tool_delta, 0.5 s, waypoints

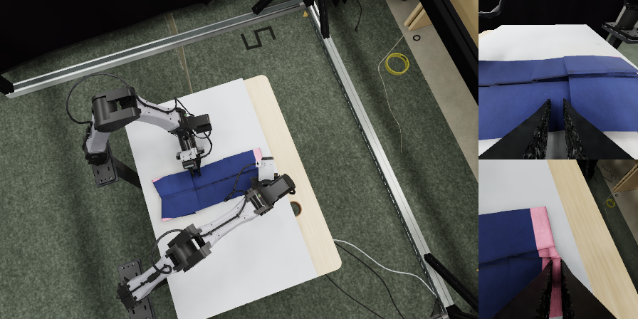R 103 1196 242, 8 78 62, 99 -13 3, 12. L -154 1199 243, 23 46 -86, -96 0 -26, 20. Camera 1218, 0 97 24, 100 0 0

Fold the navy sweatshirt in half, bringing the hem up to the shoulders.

R530490442499501471488 L496502500499498498499
